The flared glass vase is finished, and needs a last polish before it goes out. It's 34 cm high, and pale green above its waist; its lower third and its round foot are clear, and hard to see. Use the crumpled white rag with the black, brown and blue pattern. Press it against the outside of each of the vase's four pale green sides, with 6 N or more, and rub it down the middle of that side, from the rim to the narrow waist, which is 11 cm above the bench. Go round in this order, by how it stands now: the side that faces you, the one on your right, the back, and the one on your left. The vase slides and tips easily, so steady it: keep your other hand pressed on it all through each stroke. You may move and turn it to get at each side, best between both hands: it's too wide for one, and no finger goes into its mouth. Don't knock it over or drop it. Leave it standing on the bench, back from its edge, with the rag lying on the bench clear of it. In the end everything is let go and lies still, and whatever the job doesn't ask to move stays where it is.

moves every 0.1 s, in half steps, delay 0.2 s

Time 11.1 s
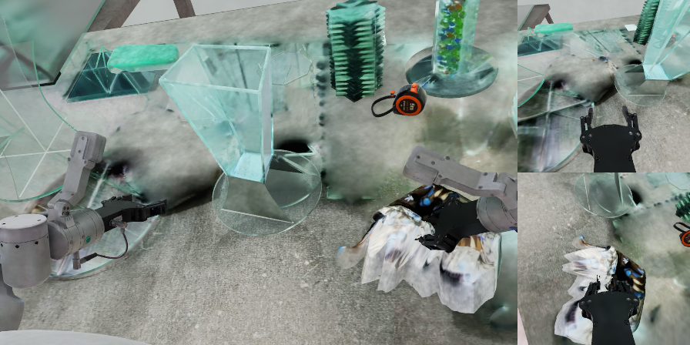C546 R535666367450576541547484587032e571597261 L415648387525559577595499469071e369637269

R503522486494500497517
R501522486494500497505
R499522486494498499500
R499522486494498499500
R499522486494498499500
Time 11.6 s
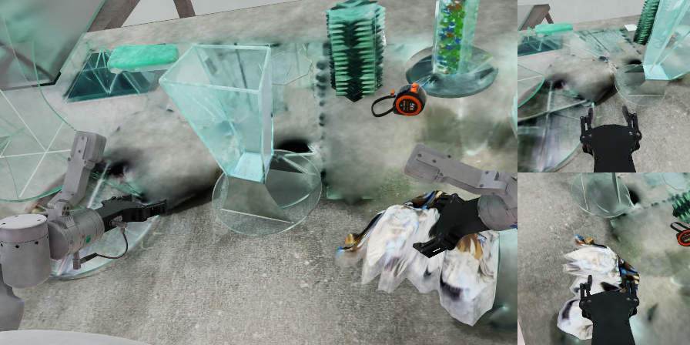C546 R536665367451576542547483586070e571597261 L415648387525559577595499469071e369637269

R499502486494504499500
R499482486494508499500
R504456491497520504500
R510436500503532507500
R521456498505546507500
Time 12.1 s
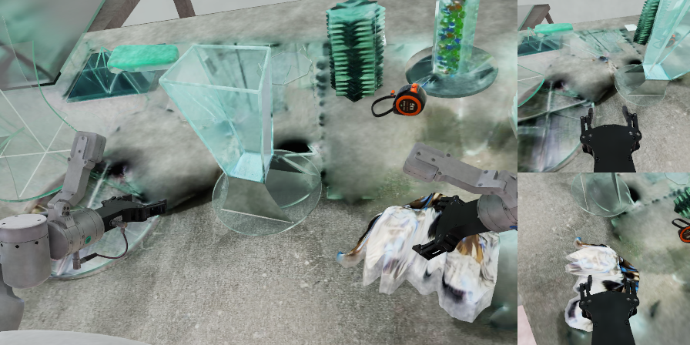C546 R536663366453577543552486584070e572595259 L415648387525559577595499469071e369637269

R525482496504558509500
R526502491500560510500
R524506490500560512500
R523506494502560513500
R521506494502560513500
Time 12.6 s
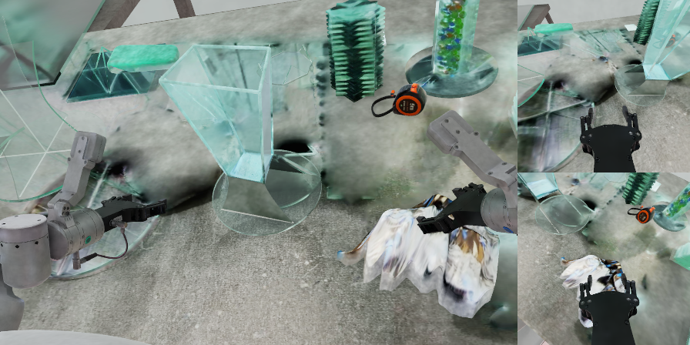C546 R542653368473570566587489548070e574588248 L415648387525559577595499469071e369637269

R517504495502554511500
R509502496502546511500
R504500499502534511500
R502500500503524507500
R500498502503512505500
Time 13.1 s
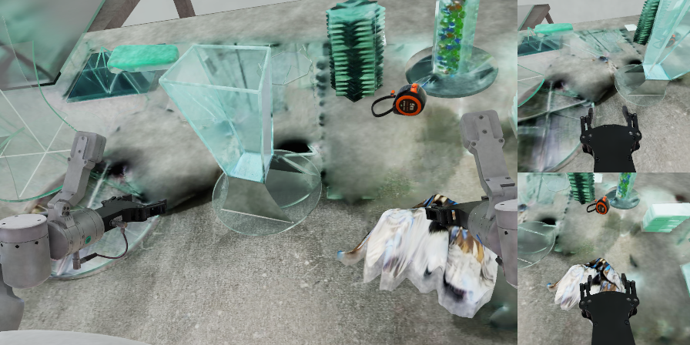C546 R548653368502568574600498499070e573592244 L415648387525559577595499469071e369637269

R493500503
Re496512499
hold
hold
hold
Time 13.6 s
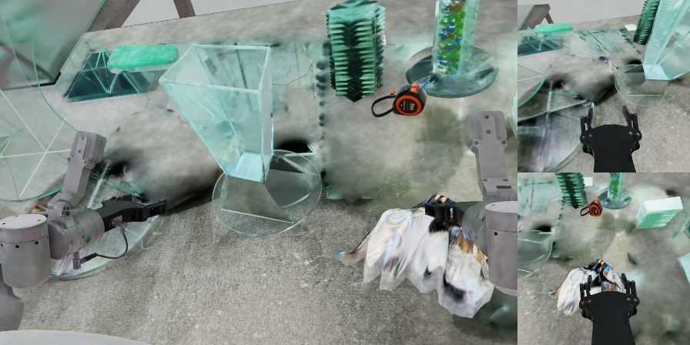C546 R549653368506567574600500492070e571596244 L415648387525559577595499469071e369637269

hold
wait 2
R482506507494510501500
R467512514487518502500
R442516526484520507500
R442520530484524507500
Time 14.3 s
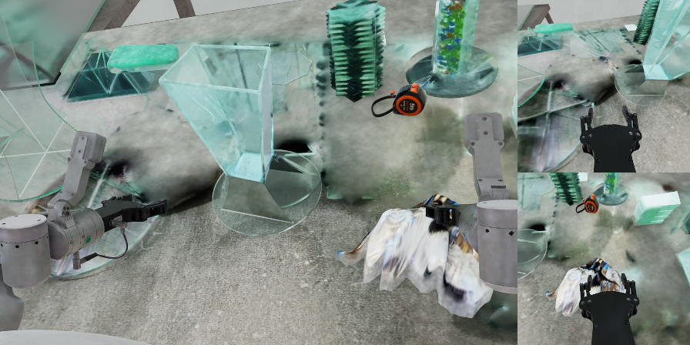C546 R548655368511570571599499486070e569601246 L415648387525559577595499469071e369637269

R453530526486524508500
R468538517489518506500
R484538507489514504500
R491532504491510504500
R495524503495506503500
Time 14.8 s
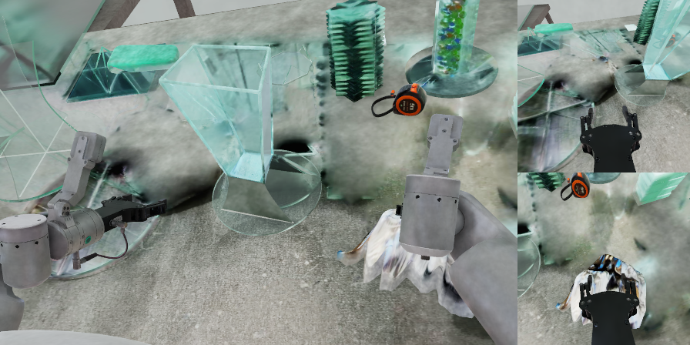C546 R539663371521579557594499467070e557618260 L415648387525559577595499469071e369637269

R498522502498504502500
R498520500498504500500
R496516499
R496514499
R496516497
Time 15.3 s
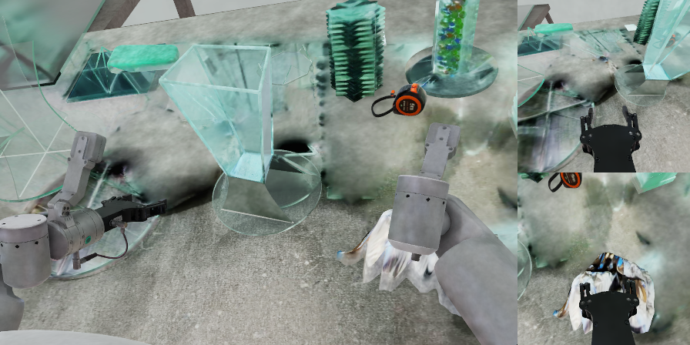C546 R539669372523581553592499462070e554621263 L415648387525559577595499469071e369637269

R496516497
R495518495
R495516495498500502460
R495512495498500502460
R493510495496500501460
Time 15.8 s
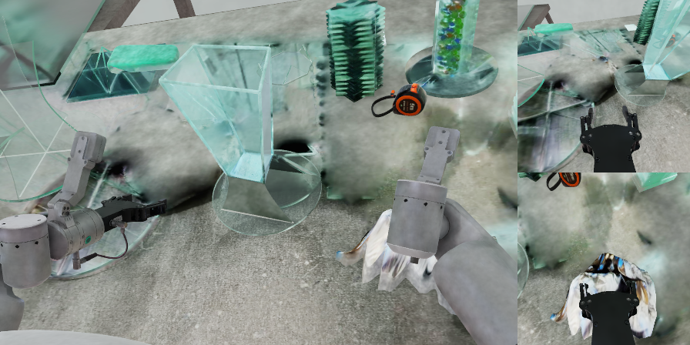C546 R539671373523581554592499461065e553621263 L415648387525559577595499469071e369637269

R495510495496498501460
R493510495498498502466
R495508495498498502467
R495508493498498502467
R495508493
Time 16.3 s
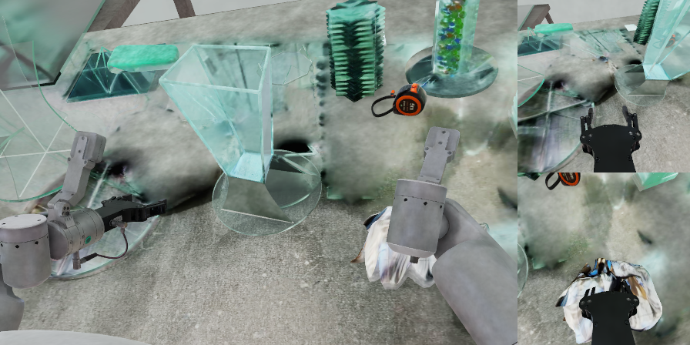C546 R539671373523581553592499461034e553622263 L415648387525559577595499469071e369637269

R495508493
R495510493
R497508495
R497508495
R497508495
R497508495
R497508495
R497494495500500500490
R497478495502500498490
R498456498507500497490
R503436505509500496490
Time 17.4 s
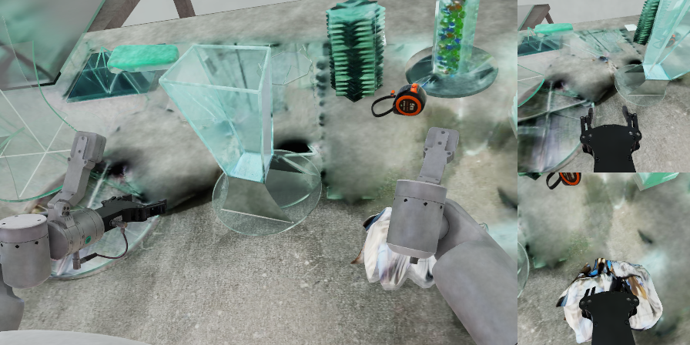C546 R538670372523581554592500461034e553621263 L415648387525559577595499469071e369637269

R505434505511500496490
R505436507511500496490
R505452505507500497490
R503462505507500497490
R505476505
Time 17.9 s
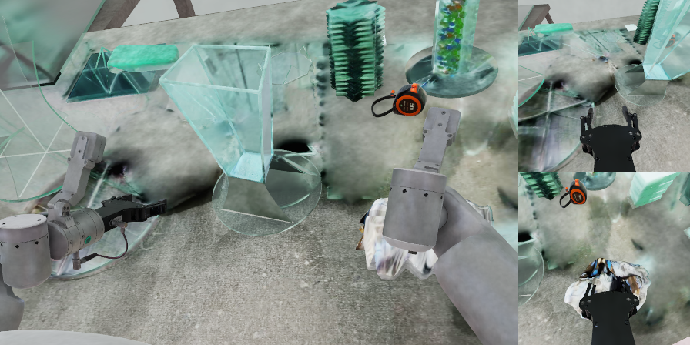C546 R538658372525577558592500462034e555620262 L415648387525559577595499469071e369637269

R506488503
R506492503
R506492503
R504492503
R504492503
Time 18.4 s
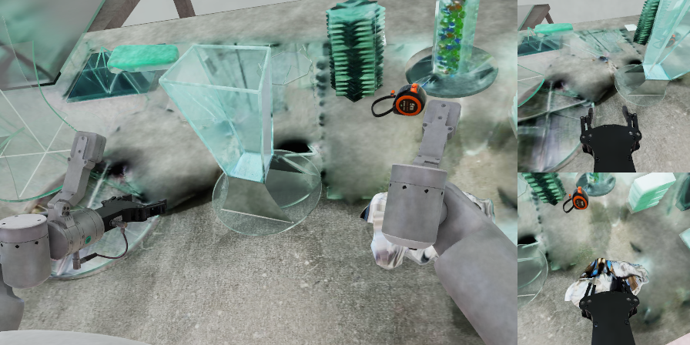C546 R538655372525576560592499462034e556619262 L415648387525559577595499469071e369637269

R504494503
R504496501
hold
hold
hold
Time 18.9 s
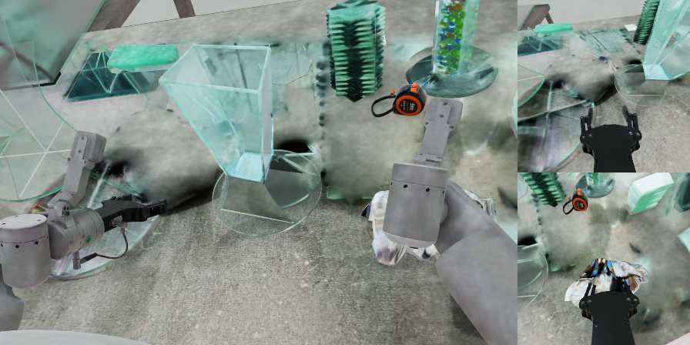C546 R539654373526575560592499462034e556619262 L415648387525559577595499469071e369636269

hold
R499486504512498502490 L505492507513504496460
R501472508524496502490 L510484512524510492460
R501462508533496508490 L514482515533516486460
R498456510540496514490 L518472524542518479461
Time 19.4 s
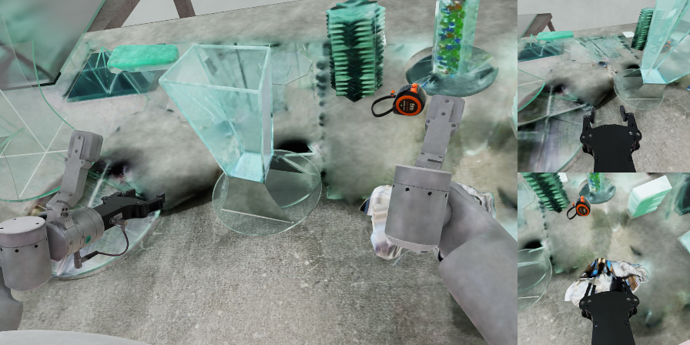C546 R539651374524571566593503462034e557618259 L416645388529552580594499467050e368636267

R492456509543494522490 L519470528538518468473
R484460509541494530490 L526466533532520457489
R480464511536494535490 L526462537518518448500
R473468513534492539490 L529462540504518444500
R470470517531490542490 L529460540490518445500
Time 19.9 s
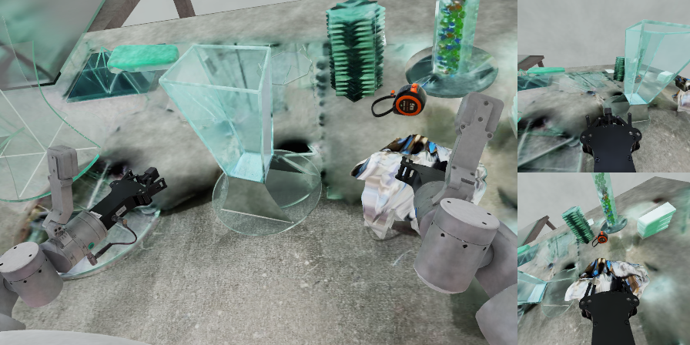C546 R536637379509543590590535474034e560615246 L424636395553512584584485449000e364634265

R468474519526488547490 L527462540477520447500
R466472520522486549490 L528462536470520452500
R463472522519486550490 L526466533464518455500
R459474525515484552490 L527468529459518456500
R456474527513482553490 L523472529459516458500
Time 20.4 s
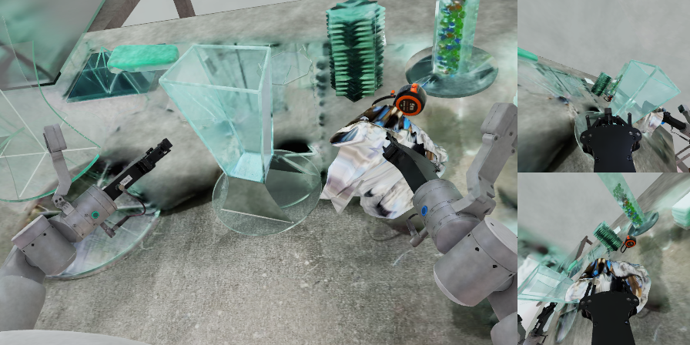C546 R526627384485517597569572498034e555620242 L432627403568496573556439444000e373637278

R454474528509480552490 L522476524457512457500
R452478530503478551490 L522478522455512457500
R443484532497476550490 L523482518455510457500
R439488533493474550490 L519486518455508459500
R435492533488476543490 L516492511458506464500e521498516
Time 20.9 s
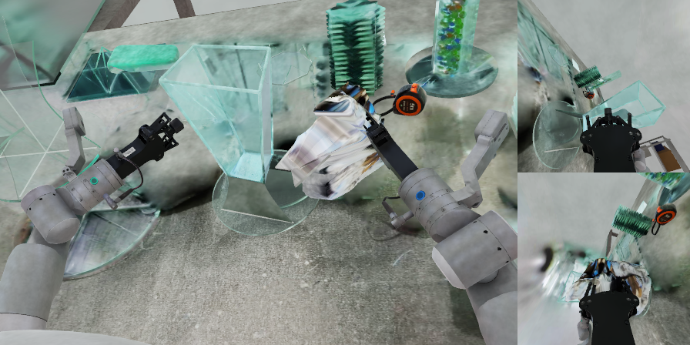C546 R514621391464498593527595512034e548627249 L439622409576496565518406473000e385639288

R437494533485480536490 L513494508463502467500e493498507
R446494527489486524490 L510508502473502481500
R458494521495492513490 L509506498480502486500
R476498510499496506490 L504502499489502492500e488500498
R489498502 Le484498499
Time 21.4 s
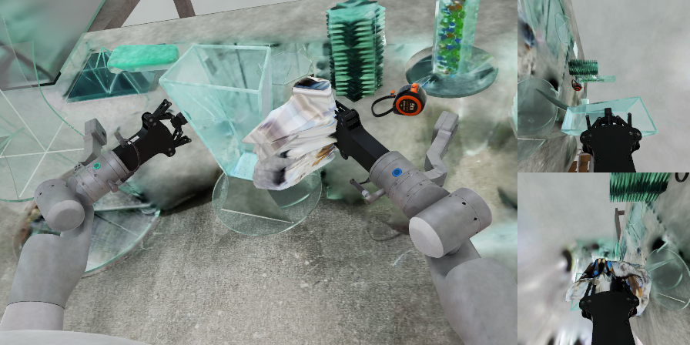C546 R500620398450494587495600504034e542631260 L442621411577495563490401505000e391638292

R496500499 L498504500
R496500499
R496500499
R496500499
R496500499
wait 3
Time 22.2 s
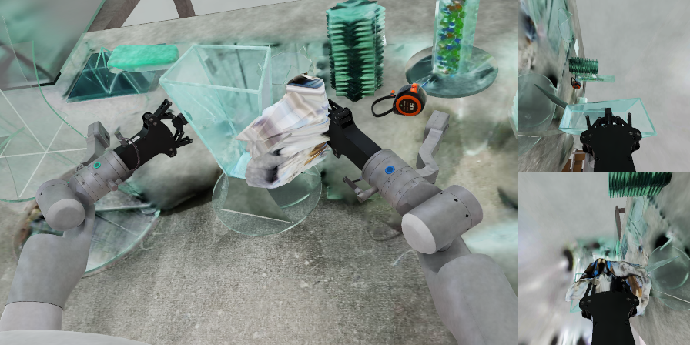C546 R498620398449493586494600504034e540631262 L442620411578495563487401508000e390638292

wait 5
R482500507 L513500496
R461498513 L528500491
R448498517 L539498487500498500500
R446496516 L541496487e494504487
R453496514500498500490 L537496488e483502491
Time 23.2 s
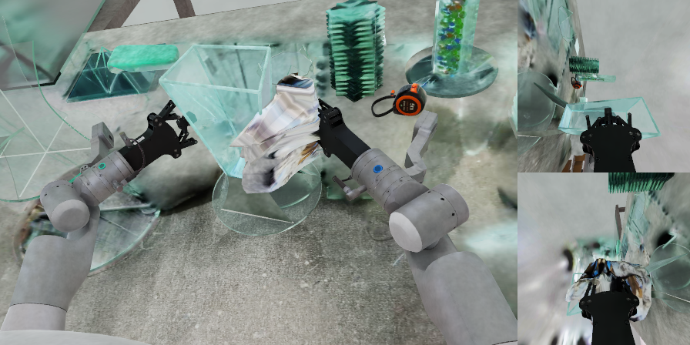C546 R493620400449493586493600504033e538632264 L445621410577496563488401508000e391639291

R457496510 L531500487
R471496505 L527498489
R476496498 L525496486
R480498496 L525496486
R481498494 L525496486
